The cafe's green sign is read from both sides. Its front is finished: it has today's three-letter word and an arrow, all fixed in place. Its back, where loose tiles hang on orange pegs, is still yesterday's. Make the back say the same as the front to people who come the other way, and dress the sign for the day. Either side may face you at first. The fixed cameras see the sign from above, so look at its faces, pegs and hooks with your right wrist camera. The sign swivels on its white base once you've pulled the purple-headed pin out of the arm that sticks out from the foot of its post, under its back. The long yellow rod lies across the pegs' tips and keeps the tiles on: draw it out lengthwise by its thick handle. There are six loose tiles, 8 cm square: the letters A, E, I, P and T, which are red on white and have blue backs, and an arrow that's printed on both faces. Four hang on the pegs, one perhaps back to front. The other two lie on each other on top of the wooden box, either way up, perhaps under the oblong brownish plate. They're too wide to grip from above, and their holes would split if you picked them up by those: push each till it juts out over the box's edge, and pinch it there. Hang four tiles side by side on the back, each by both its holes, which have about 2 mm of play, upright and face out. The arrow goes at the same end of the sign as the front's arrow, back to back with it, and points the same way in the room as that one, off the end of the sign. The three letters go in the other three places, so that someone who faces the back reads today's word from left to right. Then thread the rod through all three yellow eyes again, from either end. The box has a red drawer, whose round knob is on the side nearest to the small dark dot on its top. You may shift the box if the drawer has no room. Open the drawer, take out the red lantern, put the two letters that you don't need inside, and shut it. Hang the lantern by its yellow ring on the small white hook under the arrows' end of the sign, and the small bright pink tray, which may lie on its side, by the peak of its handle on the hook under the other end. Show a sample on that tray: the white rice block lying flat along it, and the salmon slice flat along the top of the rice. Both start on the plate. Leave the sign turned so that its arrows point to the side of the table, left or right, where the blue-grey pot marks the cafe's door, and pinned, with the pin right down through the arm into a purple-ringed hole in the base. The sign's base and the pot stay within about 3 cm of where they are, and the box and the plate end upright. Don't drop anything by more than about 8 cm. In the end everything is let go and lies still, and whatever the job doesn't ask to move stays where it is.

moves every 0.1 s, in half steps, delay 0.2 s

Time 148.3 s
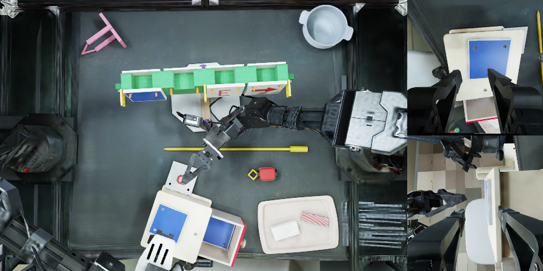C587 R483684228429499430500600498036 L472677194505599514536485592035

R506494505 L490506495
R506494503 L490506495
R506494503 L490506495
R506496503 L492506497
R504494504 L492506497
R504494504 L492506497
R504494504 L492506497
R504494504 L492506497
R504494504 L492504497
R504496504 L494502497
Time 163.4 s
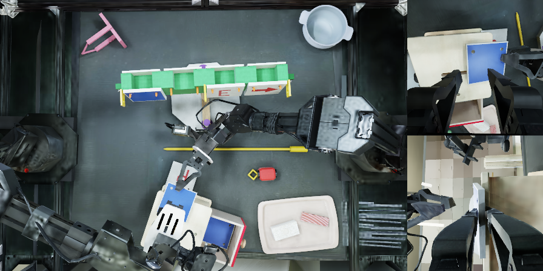C587 R479689222435492424497600492007 L477677209504599514536485592035

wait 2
R515486495 L518456520493494487500
R527472493 L536410542489486475500
R538452478511490509493 L548376559483480466500
R542438466522480518494 L553368572482476462500
R544426462535470528494 L551368572482478460500
R546426461547464533494 L547366569482480458500
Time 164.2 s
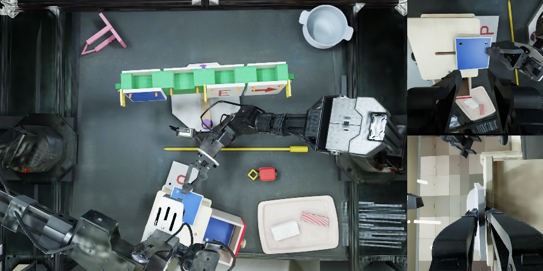C587 R484687219438495421497600496007 L482661214518598507528488595035

R547434473553464536494 L541366569482478458500
R544438482556466540494 L535366570482478458500
R538446498558468542494 L525364571480476458500
R534450505558470542494 L517368570480474460500
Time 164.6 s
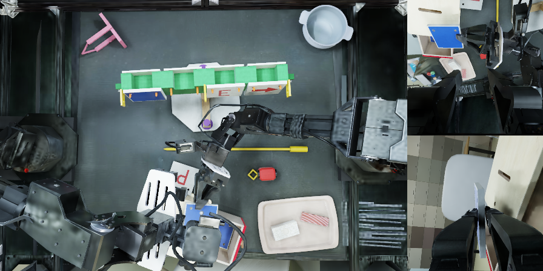C587 R492679212455508411482597518007 L489640224539592501516492598035

R527456511556472544494 L511416549487482472500
R523460514556474546494 L509466525493490487500
R518464518553474548494 L509498509
R514464520553474550494 L510506503
